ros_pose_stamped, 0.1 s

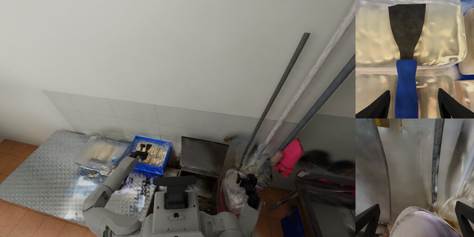R 377 -514 303, 95 -13 -27, -14 -99 -1, 89. L 696 319 135, 57 -18 -80, -30 -95 1, 56. Camera -94 -22 1424, 70 0 -71, -4 -100 -3
right_pose: {position: {x: 0.3774, y: -0.5141, z: 0.3030}, orientation: {x: 0.794, y: -0.059, z: 0.604, w: 0.040}}
right_gripper: {position: 0.0893}
left_pose: {position: {x: 0.6961, y: 0.3191, z: 0.1354}, orientation: {x: 0.939, y: -0.144, z: 0.309, w: 0.051}}
left_gripper: {position: 0.0555}

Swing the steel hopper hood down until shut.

right_pose: {position: {x: 0.3773, y: -0.5141, z: 0.3030}, orientation: {x: 0.794, y: -0.060, z: 0.604, w: 0.040}}
right_gripper: {position: 0.0900}
left_pose: {position: {x: 0.7020, y: 0.3072, z: 0.1988}, orientation: {x: 0.929, y: -0.182, z: 0.316, w: 0.058}}
left_gripper: {position: 0.0630}
